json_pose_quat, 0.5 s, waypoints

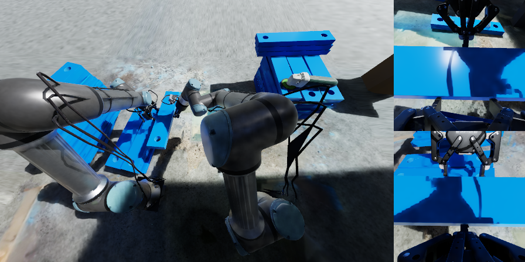R 505 241 202, -14 50 -85, 99 3 -15, 0. L 503 375 192, -13 -50 -85, -99 -2 16, 88. Camera 73 -3 940, 41 9 -91, 11 -99 -5
{"right": {"position": [0.505, 0.241, 0.202], "rotation": [0.237, -0.686, -0.676, -0.128], "gripper": 0.000}, "left": {"position": [0.503, 0.375, 0.192], "rotation": [0.236, 0.702, -0.659, 0.131], "gripper": 0.088}}

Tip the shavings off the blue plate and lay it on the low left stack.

{"right": {"position": [0.490, 0.263, 0.203], "rotation": [0.216, -0.681, -0.681, -0.160]}, "left": {"position": [0.492, 0.390, 0.191], "rotation": [0.215, 0.693, -0.670, 0.158]}}
